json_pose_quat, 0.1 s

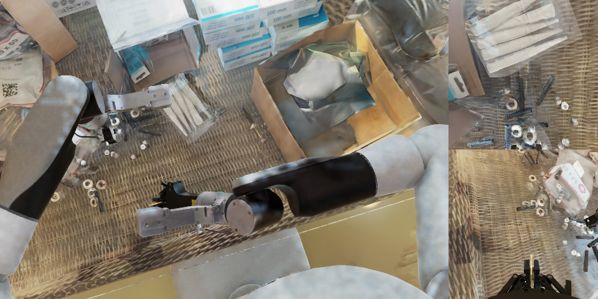R 299 143 104, 32 67 -66, 94 -18 28, 4. L 506 218 57, 16 0 -99, -99 0 -16, 27. Camera 183 36 932, 22 -6 -97, -26 -96 0
{"right": {"position": [0.299, 0.143, 0.104], "rotation": [0.149, -0.666, -0.622, -0.383], "gripper": 0.004}, "left": {"position": [0.506, 0.218, 0.057], "rotation": [0.058, -0.706, 0.703, -0.055], "gripper": 0.027}}

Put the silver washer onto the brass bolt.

{"right": {"position": [0.300, 0.141, 0.103], "rotation": [0.144, -0.666, -0.625, -0.381], "gripper": 0.000}, "left": {"position": [0.508, 0.217, 0.059], "rotation": [0.058, -0.705, 0.705, -0.057], "gripper": 0.028}}
